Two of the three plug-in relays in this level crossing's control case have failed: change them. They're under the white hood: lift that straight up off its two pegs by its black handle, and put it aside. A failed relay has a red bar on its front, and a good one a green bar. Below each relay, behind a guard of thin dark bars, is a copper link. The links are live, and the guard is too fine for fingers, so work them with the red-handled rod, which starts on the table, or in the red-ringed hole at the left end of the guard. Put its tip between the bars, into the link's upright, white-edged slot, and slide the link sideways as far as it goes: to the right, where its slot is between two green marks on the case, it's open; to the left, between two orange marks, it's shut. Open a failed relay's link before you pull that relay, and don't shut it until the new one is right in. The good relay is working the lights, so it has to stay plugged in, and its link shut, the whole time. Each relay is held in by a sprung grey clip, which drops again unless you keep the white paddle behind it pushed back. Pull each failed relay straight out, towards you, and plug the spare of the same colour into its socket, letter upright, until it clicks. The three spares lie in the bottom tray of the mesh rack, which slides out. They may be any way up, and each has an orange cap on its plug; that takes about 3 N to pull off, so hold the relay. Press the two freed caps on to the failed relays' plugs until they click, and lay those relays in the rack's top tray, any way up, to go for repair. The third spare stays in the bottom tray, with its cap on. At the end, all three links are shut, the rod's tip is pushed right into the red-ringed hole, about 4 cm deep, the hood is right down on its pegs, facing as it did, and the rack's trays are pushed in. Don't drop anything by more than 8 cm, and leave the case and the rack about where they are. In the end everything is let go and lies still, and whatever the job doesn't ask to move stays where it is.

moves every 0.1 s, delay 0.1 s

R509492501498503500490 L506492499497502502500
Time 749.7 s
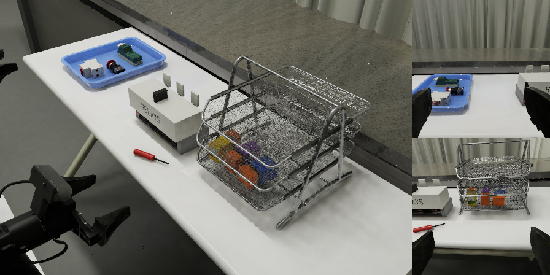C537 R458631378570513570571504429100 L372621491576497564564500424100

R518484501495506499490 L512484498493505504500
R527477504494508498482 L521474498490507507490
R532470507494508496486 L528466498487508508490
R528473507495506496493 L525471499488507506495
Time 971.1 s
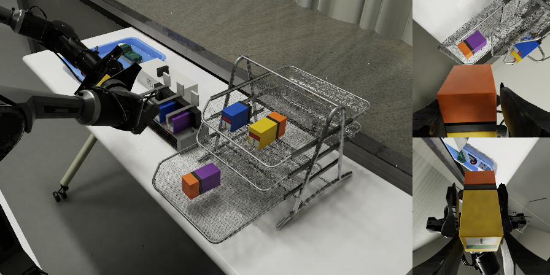C537 R445617448466532588434559453036 L452626452573543446567439542049

L498505500
L497507500
L496507500
L497506500
L498504500
L498503499
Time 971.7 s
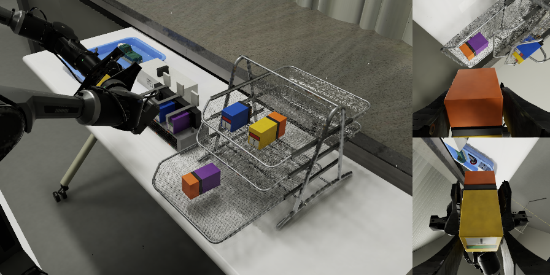C537 R445617448466532588434559453036 L452627452573543446567439541049

L498503499
L499503499499500501470
L499502499499500501470
L499502499499500501484
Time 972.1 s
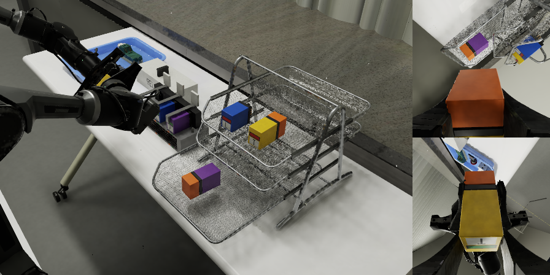C537 R445616448466532588434559453036 L452627452572543446567439541036

L499502499499500500484
L499502499499500500485
L499502499
L499502499
L499502499
L499502499
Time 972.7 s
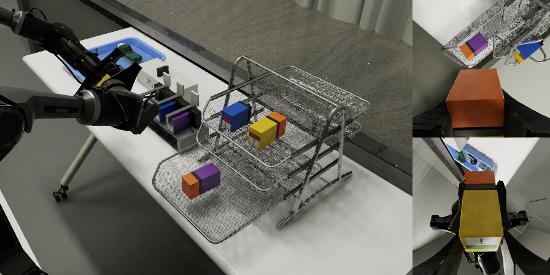C537 R445617448466532588434559453036 L452627452573543446567438541036

L499502499
hold
hold
hold
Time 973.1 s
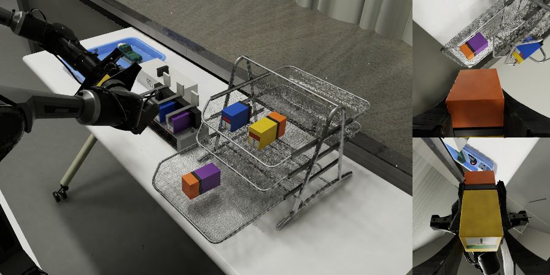C537 R445617448466532588434559453036 L452627452573543446567438542036

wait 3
R500500500500500501540
R500500500500500501540
R500501499500500500534
R499503499499500500515 L500494500
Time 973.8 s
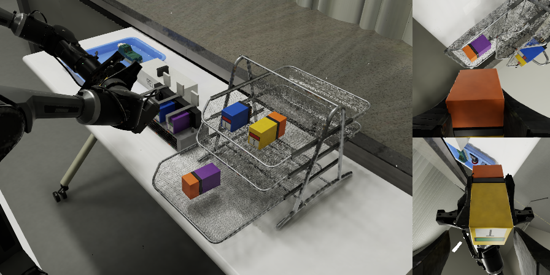C537 R445616449466531589433559454070 L451629452572544446568440542036

R499503498 L501493500
R499504498 L501493500
R499504498 L500493500
R499504498 L500493500
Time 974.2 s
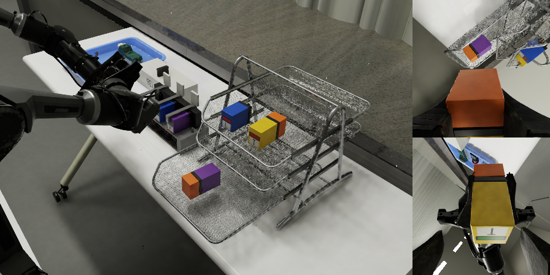C537 R445616449466530589433559454079 L451629452572544446568440542036

R499504498 L501493499
R499504498 L501493499
R499503498 L500493500
R499503498 L501493500
R498497491 L501493499
R498492484 L501493499
R497488477499498496500 L500493499
R497488475498496494500 L500493500
R498494481498496495500 L500493500
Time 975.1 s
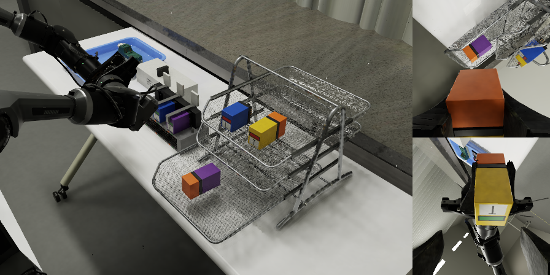C537 R445611444466531589435561455079 L451629452572544446568440542036

R499500489498493491500 L500494499502501499490
R500503495499491486500 L500494499503501499490
R501504497500489482500 L500493499503501498490
R502507498500488480500 L500492500504501498490
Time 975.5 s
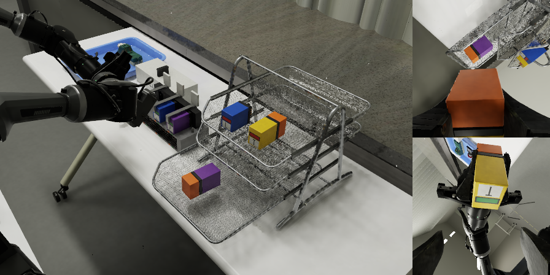C537 R443609440462535586447568449079 L451630452571545446569440541036

R504509500499489479500 L501491501504501497490
R505510501499489479500 L501491501504501497490
R505510502499490479500 L501490500504502497490
R504510502499489479500 L501490501505502497490
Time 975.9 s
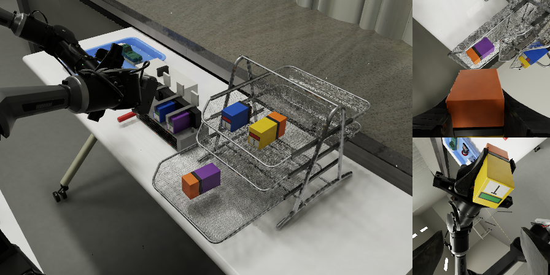C537 R443609439459543581471578444079 L451631452571546446569440539036

R503510502500489479500 L501490501505502497490
R504510503500490479500 L500490500505501497490
R505510503500490479500 L500490500504501497490
R506510504500491478500 L501489500504501497490
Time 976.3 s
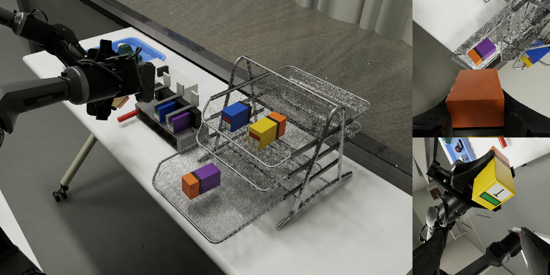C537 R442609438459552575497582442079 L450631452570548447570438536036

R506510504500491478500 L501489500505501497490
R506510504501491478500 L501489500505501497490
R508509505501492477500 L501489500505501497490
R509508506502493476500 L501489499505501497490
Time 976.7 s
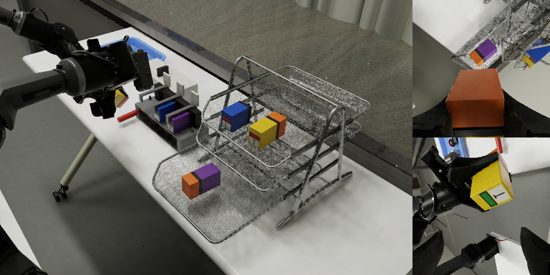C537 R441611437461560570523580444079 L450631453569549447570437533036

R509507506502493476500 L501489499505501497490
R511505507503493475500 L501489499505501497490
R512502507504494475500 L502489500504501497490
R513501508505494474500 L502489500504501496490
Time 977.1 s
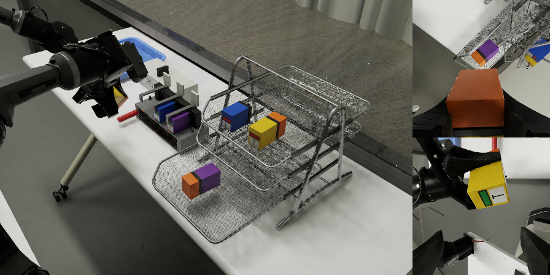C537 R439613436465569564547572449079 L450631452568551447571436530036

R513501509506495474500 L502489500505501496490
R514501510506495473500 L501490500505501496490
R515500510506495473500 L501490500506501496490
R515500510506494473500 L502489500506501496490
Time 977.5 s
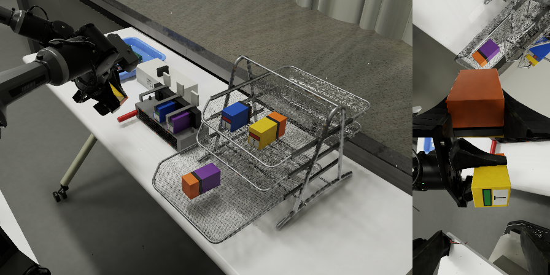C537 R439614435474575561568559457079 L449631452568552448571435528036

R515499510507494473500 L502490500506501497490
R515498511507494472500 L502490501506501497490
R516499511507494472500 L502489501505501496490
R516500511507494472500 L502489501505500496490
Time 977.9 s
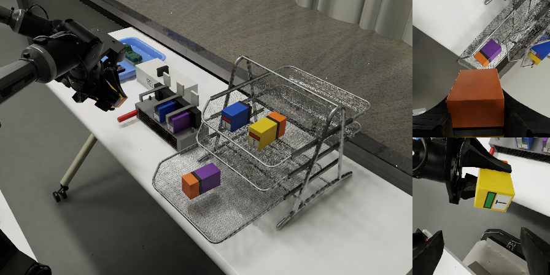C537 R438614435484578560585542467079 L449631452567553448571434524036

R516500512508494472500 L502489501505500496490
R516499513508494472500 L502489501506501496490
R516497513508494471500 L502490501506501496490
R516496513509493471500 L503490501506500496490
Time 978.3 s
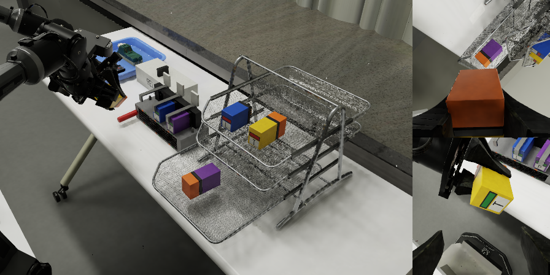C537 R438616434496580560595521478079 L449631452566554448572434522036

R515495514509493471500 L503489501506500496490
R514493515510493471500 L503489502506500496490
R513492516510492471500 L503489502506500496490
R512491517510491471500 L503489502506500496490
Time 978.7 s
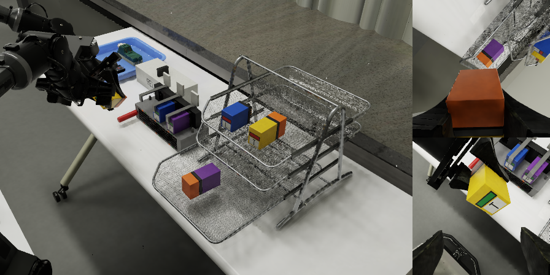C537 R439618433509579560599498488079 L448631452565556449572433518036

R511490518510490471500 L503489502506500496490
R509489518510489471500 L503489503506500496490
R507488518510488471500 L504489503506500496490
R505488519510487472500 L504489503506500496490
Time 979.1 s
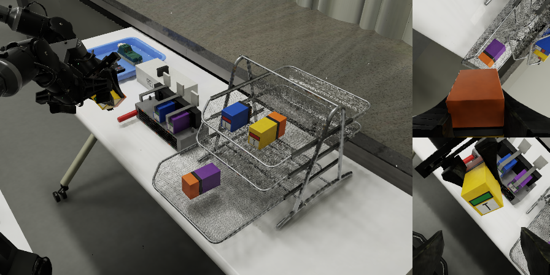C537 R440619432523576561596474496079 L448631452565557449572432515036

R503488519510486472500 L504489502506499496490
R501488519509485472500 L503489502506499496490
R499488519508484471500 L503489502506499496490
R497488518508483471500 L504490503506499496490
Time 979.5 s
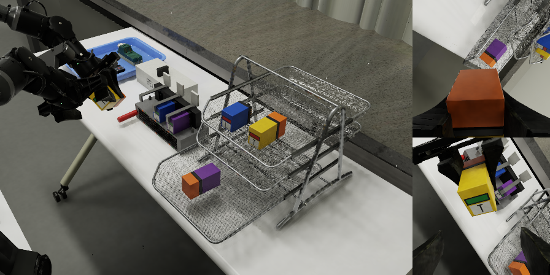C537 R442620432535568564587452504079 L448631451564558450572431511036

R496489518507484475500 L504490504505499496490
R495489518506485478500 L505489504505499496490
R494489517506488484500 L505489504504498496490
R494490516505489489500 L505489504504498496490
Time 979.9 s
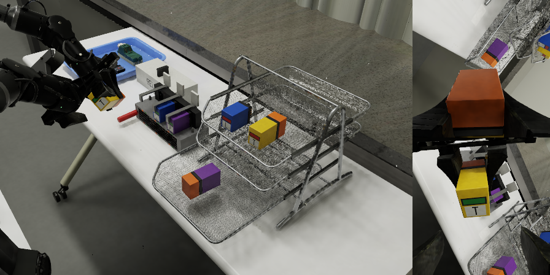C537 R443619433542560568576435510079 L447631451563559450572431509036

R494491516505490492500 L505489504504498496490
R494492515504491492500 L505490504503498496490
R494492515504491492500 L505489504503498496490
R494492515504491492500 L505489504503498496490
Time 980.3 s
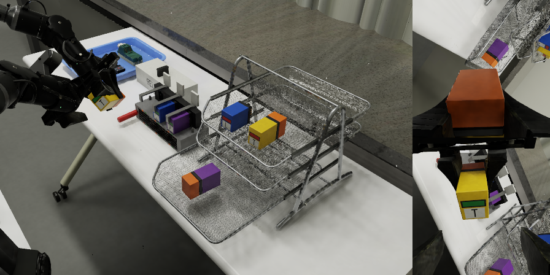C537 R442619433542558569575434510079 L447631451563560450572431508036

R495492514504491492500 L505489504503498496490
R495492514504491492500 L505489504503498496490
R495493514504491492500 L505489504503498496490
R495492514504491492500 L504491504503498497490
R495492515504491492500 L503495503502498498490
R495492515504491492500 L502498501
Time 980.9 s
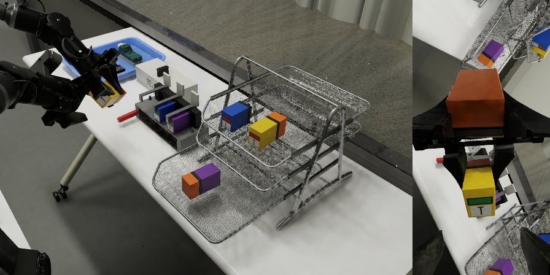C537 R442619433542558569574434510079 L448628452565559452570429508036

R495492515504491492500
R495491515504491492500
R495492515504491492500
R495492515504491492500
R495492515504491492500
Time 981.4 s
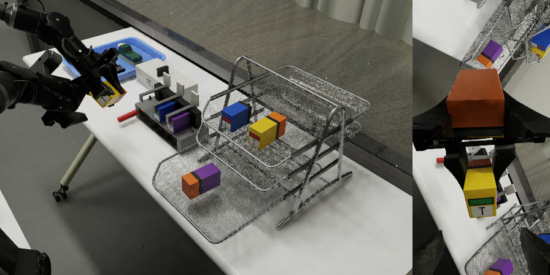C537 R442619433542558569574434510079 L449628452566559453569428508036

R495492515504491492500
R495492515504491492500
R495493513503492493500
R497495510502494494500
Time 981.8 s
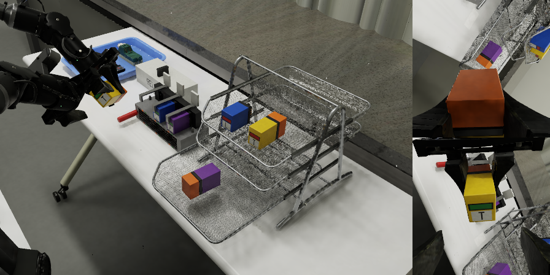C537 R442618435541556572573432511079 L449628452566559453569428508036

R498497507501496495500
R499497505501497496500
R500497505501497496500
R500497504500497496500
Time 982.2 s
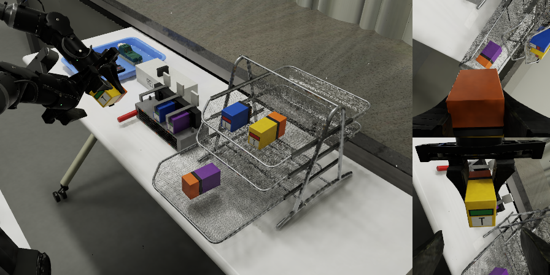C537 R441617436540555573572431512079 L449628452566559453569428508036

R500497504500497496500
R500498504500497496500
R500497504501497496500
R499497504501497496500
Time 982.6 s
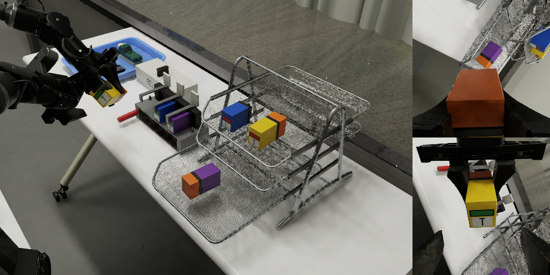C537 R441617436540555573572431512079 L449628452566559453569428508036

R500497504500497496500
R500497504501498496500
R500497504501498496500
R500497504501498496500
R501497504500498496500
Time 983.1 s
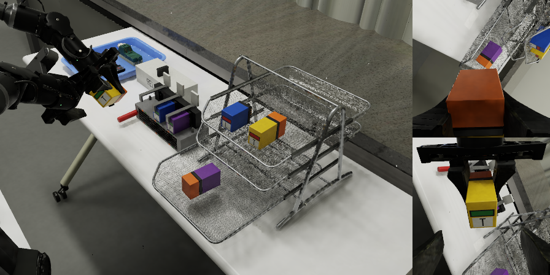C537 R441617436540555574572432512079 L449628452566559453569428508036

R501497504500497495500
R501497504500497495500
R501497504500497495500
R500497504500497496500
R500497504500497496500
R500497504500497496500
R500497504500497496500
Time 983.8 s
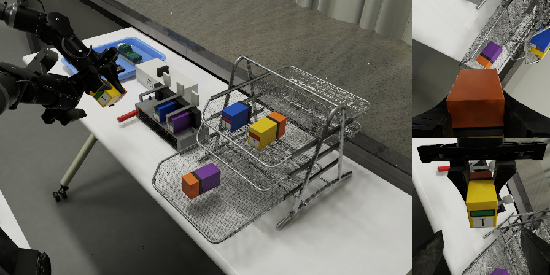C537 R441617436540555574572431512079 L449628452566559453569428508036

R500497504500497496500
R500496504501498496500
R500496504501498496500
R500497504501498496500
